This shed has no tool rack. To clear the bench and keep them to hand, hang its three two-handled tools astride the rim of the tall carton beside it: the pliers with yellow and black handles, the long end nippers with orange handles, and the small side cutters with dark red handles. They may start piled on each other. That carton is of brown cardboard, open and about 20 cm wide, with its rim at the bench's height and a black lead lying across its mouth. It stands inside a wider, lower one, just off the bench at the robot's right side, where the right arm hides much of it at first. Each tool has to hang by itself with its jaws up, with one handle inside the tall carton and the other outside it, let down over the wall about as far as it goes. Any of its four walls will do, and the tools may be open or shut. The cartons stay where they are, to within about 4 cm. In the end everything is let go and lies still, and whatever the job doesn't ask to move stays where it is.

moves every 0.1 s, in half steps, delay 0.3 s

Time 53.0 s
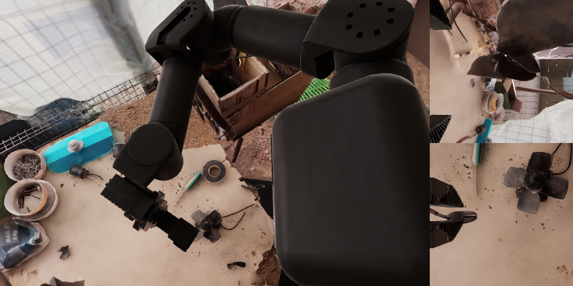C568 R458683272500600500441500419020e493610352 L465657215407525529529499596108e601607181

R515452556491536494490
R515454554489538494490
R521458553489538494490
R523460553489538494490
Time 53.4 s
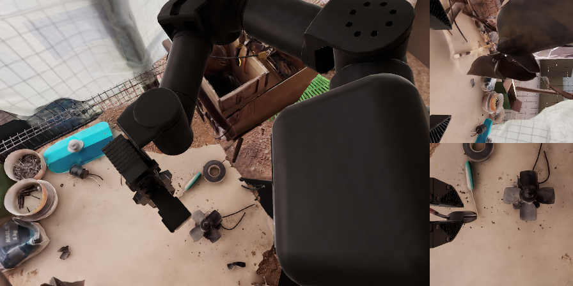C568 R463674282506600493422501437020e499606363 L465657215407525529529499596108e601607181

R525462552489538494490e557476552
R525464554489538496490e563474549
R526466556489538498490
R527468554487538498490
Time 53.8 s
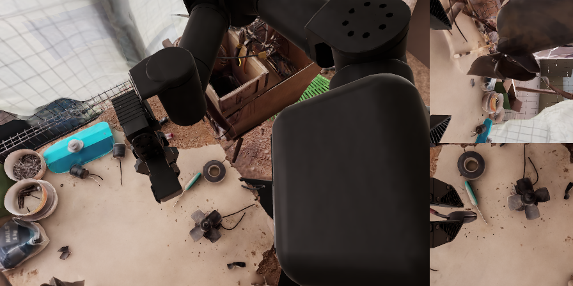C568 R467665292508598483408500461020e510603373 L465657215407525529529499596108e601607181

R531472553487538498490
R531474555489538498490
R533476554490538500490
R534478556490538502490
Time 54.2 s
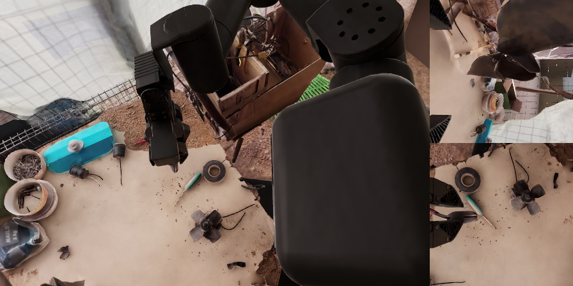C568 R471658302503596472401500487020e524598382 L465657215407525529529499596108e601607181

R534480558492538502490
R534482558492538502490
R535482560492538502490
R536486566494540501490
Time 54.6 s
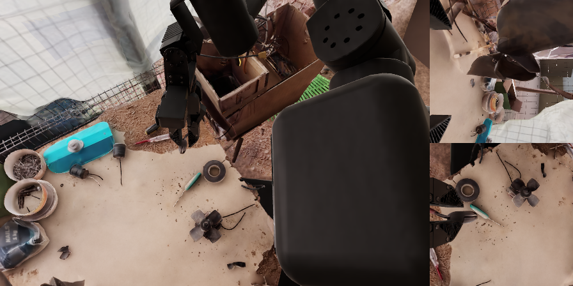C568 R478653312494593464401500514020e542588388 L465657215407525529529499596108e601607181

R540490567494542501490
R543490563492540502490
R543490561493540504490
R544490556493542504490
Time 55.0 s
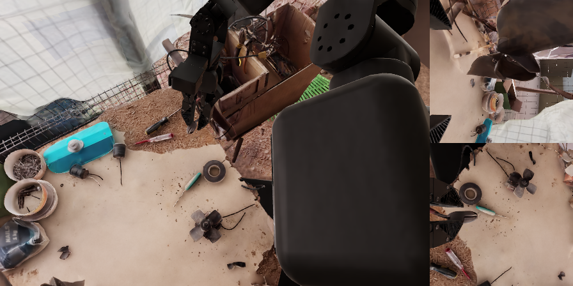C568 R484649322482590460408499540020e564560385 L465657215407525529529499596108e601607181

R544492554493542506490
R541492553491540508490e581456418
R541494553491540508490e573464416
R544498554491542506490
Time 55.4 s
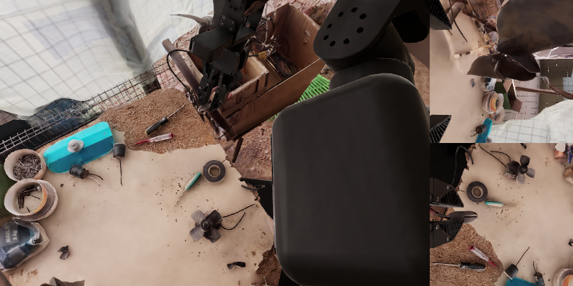C568 R492647333469587462422499563020e584545372 L465657215407525529529499596108e601607181

R541498551492540510490
R539496549492540512490
R538498547492542512490
R536500548493540514490
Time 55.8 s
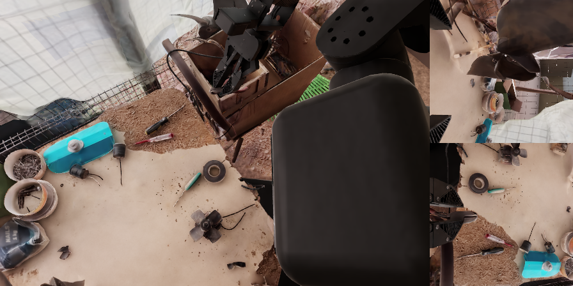C568 R500645344454583468442499582020e598539356 L465657215407525529529499596108e601607181

R536504546493538516490
R534504548493540516490e527506443
R534506546495540517490e521502451
R538512545497538515490
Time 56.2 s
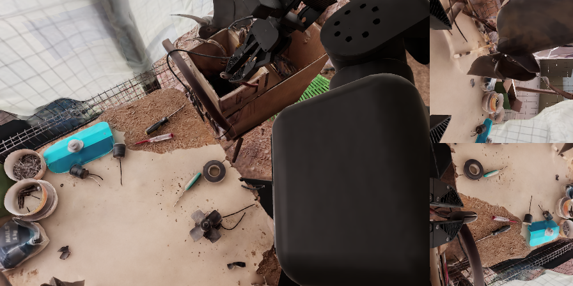C568 R507645353440577478466499594020e609541342 L465657215407525529529499596108e601607181

R537514543495538517490
R531510545496538519490
R531512545498538521490e514520481
R529514543500538520490e509516494
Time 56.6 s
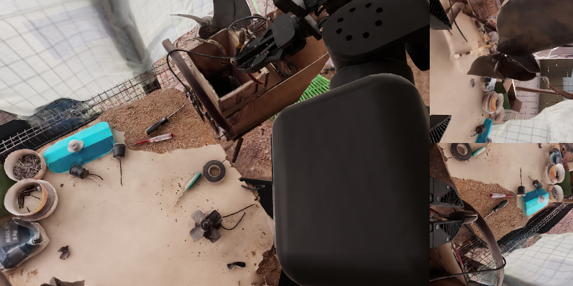C568 R513646362427568494491499600020e614543333 L465657215407525529529499596108e601607181

R535524534500536518490
R529522535502534520490
R526520540505536524490e522556496
R524520538505536524490e516558507
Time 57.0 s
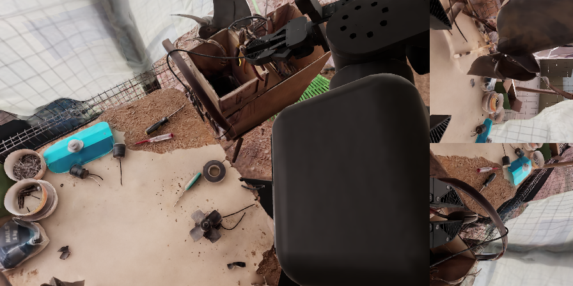C568 R519649372419557514517499599020e619550328 L465657215407525529529499596108e601607181

R526530527504532522490
R525526532507532523490
R524524538509534523490e514586491
R524522538511534522490e507584503
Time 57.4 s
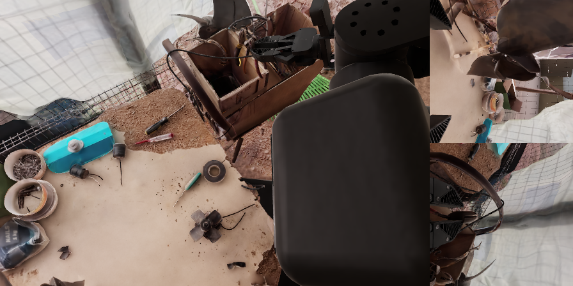C568 R524653380418544536540499592020e623562326 L465657215407525529529499596108e601607181

R520528529512530520490
R523528532512532520490
R512514520507522513490e495554507
R509512516506518511490e493542524
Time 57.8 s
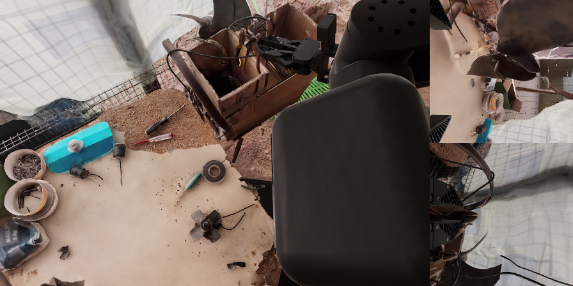C568 R530657388423529558560499580020e626578323 L465657215407525529529499596108e601607181

R509514514508516511490
R516520519508520511490
R508508511506512507490e491532516
R506504509506510507490e492522530
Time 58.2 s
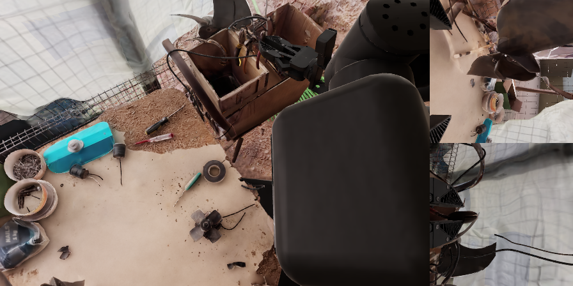C568 R533661393432517571572500569020e625591322 L465657215407525529529499596108e601607181

R503506505505508505490
R506510507505510505490
R508506509505510505490
R508508511505510505490e490524512
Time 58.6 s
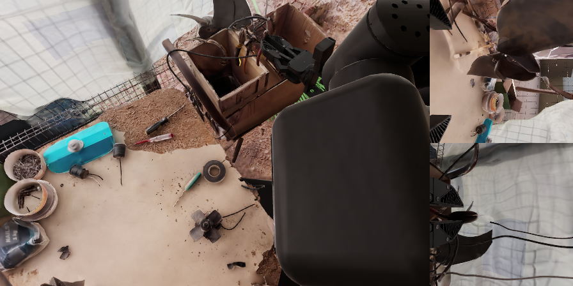C568 R535662396438511578578500562020e623599323 L465657215407525529529499596108e601607181

R508506509505510505490e489522518
R501506504503506504490
hold
hold
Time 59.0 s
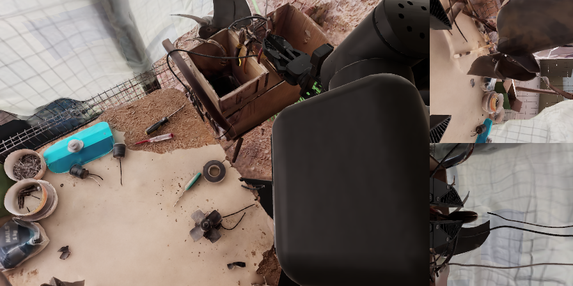C568 R537664398444506583583500556020e622605322 L465657215407525529529499596108e601607181

hold
hold
hold
hold
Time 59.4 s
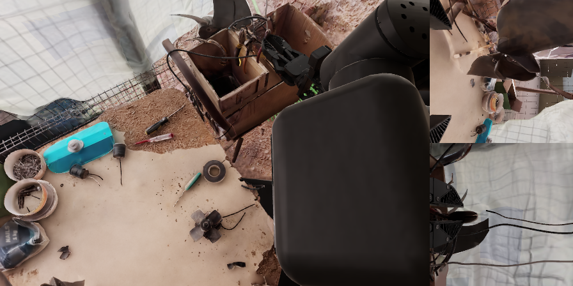C568 R537665399445504584584500555020e621607323 L465657215407525529529499596108e601607181

hold
R502512500
R504526499
R504538501
R502544502
R500546502e481538508
R500546502e479538508
R497554505
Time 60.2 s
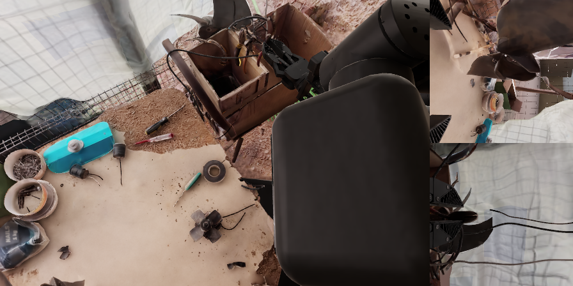C568 R538670398445504584584500555020e619611323 L465657215407525529529499596108e601607181

R497560505
R499554504
R498544502
R498536502
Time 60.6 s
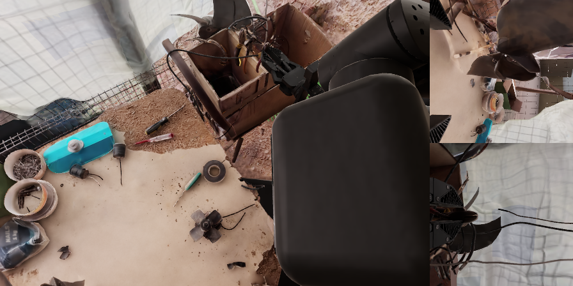C568 R538680399445504584584500555020e615618323 L465657215407525529529499596108e601607181

R498528502e480530484
R499522504e484524481
R503518505
R503516505
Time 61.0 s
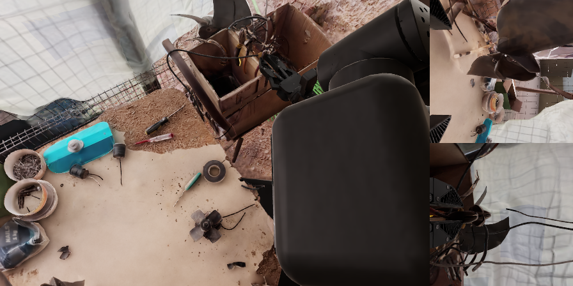C568 R538688399445504583583500555020e610626322 L465657215407525529529499596108e601607181

R501514504
R501514504
R498514502
R500510502
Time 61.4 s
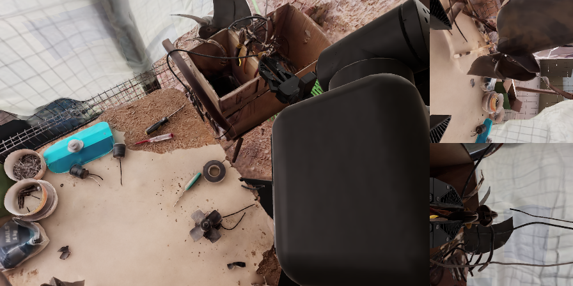C568 R538692399445504584584500555020e608629320 L465657215407525529529499596108e601607181

R500504502
Re496504491
Re496504491
hold
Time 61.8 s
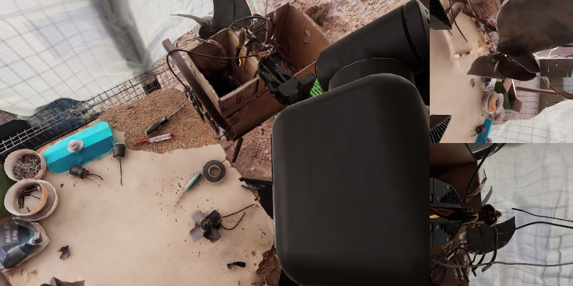C568 R538694400445504584584500555020e606631320 L465657215407525529529499596108e601607181

hold
hold
hold
hold
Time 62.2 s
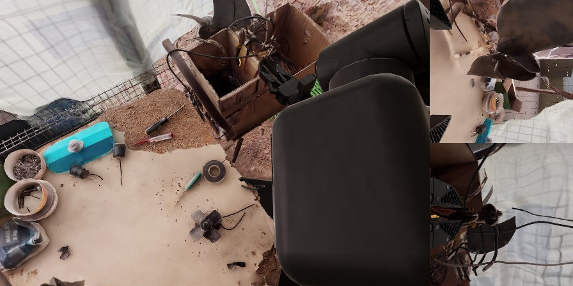C568 R539694400446505584584501555020e606631319 L465657215407525529529499596108e601607181

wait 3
R500500498500500500526
R500500498500500500526
R502500498500500500523
R501502496500500500510
R511486482
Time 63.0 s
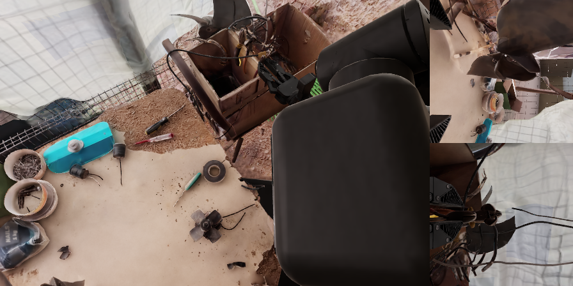C568 R538694400446504584584501555029e606631319 L465657215407525529529499596108e601607181

R520470467
R531442461495492495512
R531420461490486492512
R530404467489480488523
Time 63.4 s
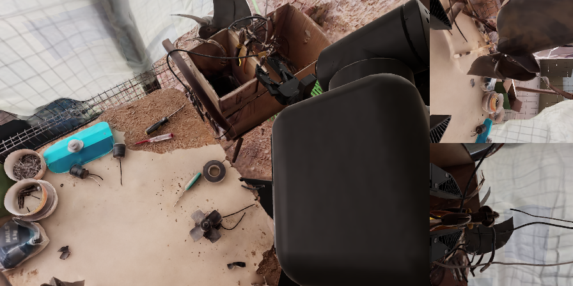C568 R539692398445503584584501555045e608628318 L465657215407525529529499596108e601607181

R524404469487478486518
R516442480492486491512
R509482492497494495500
hold
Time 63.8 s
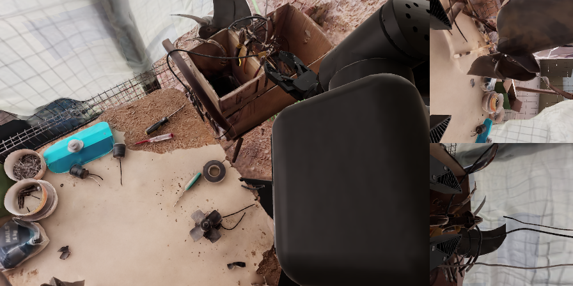C568 R543675391438511578578501562063e620610319 L465657215407525529529499596108e601607181

hold
hold
hold
hold
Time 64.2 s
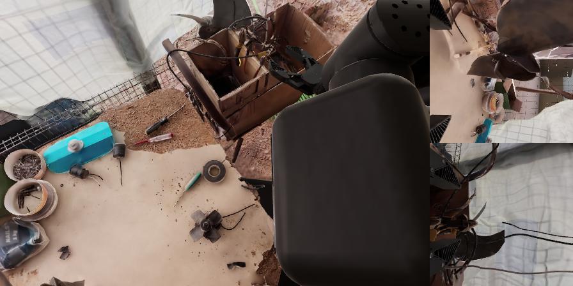C568 R544671390435514574575500566071e623599322 L465657215407525529529499596108e601607181

hold
hold
hold
hold
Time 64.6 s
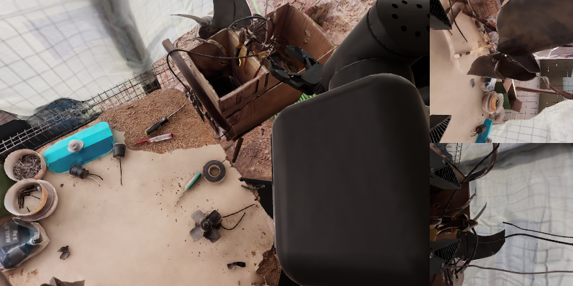C568 R545671390435515574575500566071e624599323 L465657215407525529529499596108e601607181

hold
hold
hold
hold
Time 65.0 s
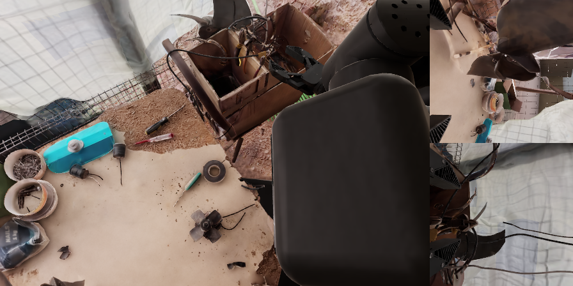C568 R545671390435515574575500566071e624599323 L465657215407525529529499596108e601607181

hold
hold
hold
hold
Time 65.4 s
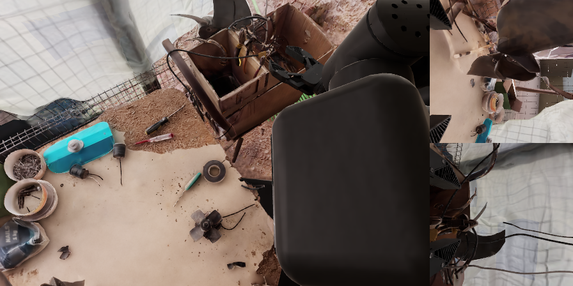C568 R545671390435515574575500566071e624599323 L465657215407525529529499596108e601607181

done
